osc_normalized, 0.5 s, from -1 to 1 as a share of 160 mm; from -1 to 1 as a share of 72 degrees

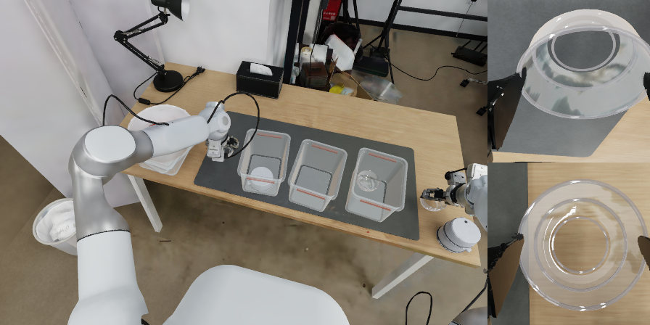R 670 -499 28, 42 -1 -91, -2 -100 0, 78. L 706 274 27, 42 7 -91, -15 99 0, 79. Camera 37 7 924, 56 16 -81, 26 -97 -1

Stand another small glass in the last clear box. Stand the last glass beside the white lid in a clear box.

[0.004, 0.026, 0.160, -0.003, -0.004, 0.002, 0.29, 0.000, -0.006, 0.150, 0.002, 0.003, 0.002, 0.25]
